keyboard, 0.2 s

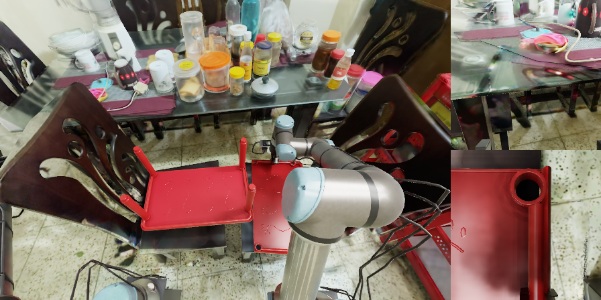R 234 885 573, 1 100 0, 7 0 100, 15. L -703 472 356, 5 52 85, 100 2 -7, 87. Camera 909, -3 80 60, 100 3 0

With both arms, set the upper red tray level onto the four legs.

R> r9 s1 i1 x15
